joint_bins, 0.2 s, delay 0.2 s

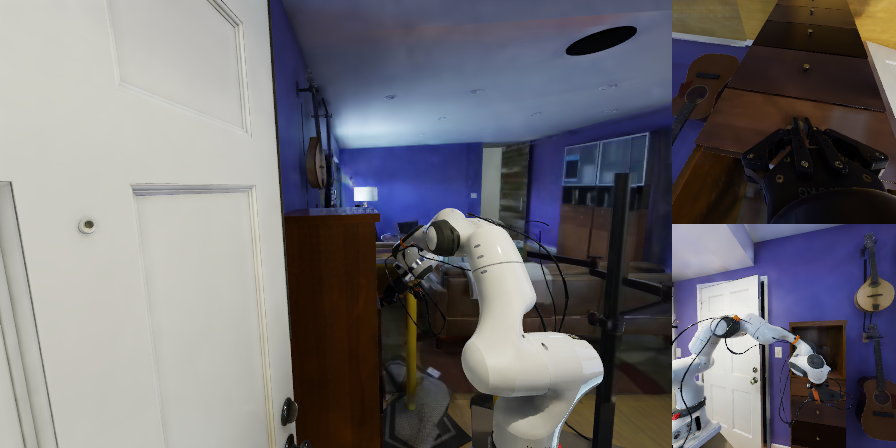R joints -63 35 3 -95 56 130 -123, 568 469 -448, -13 67 -73, -91 -37 -17, 14. Camera -611 124 108, 89 43 -14, 43 -90 -4

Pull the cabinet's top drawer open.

118 127 125 127 126 119 121 0
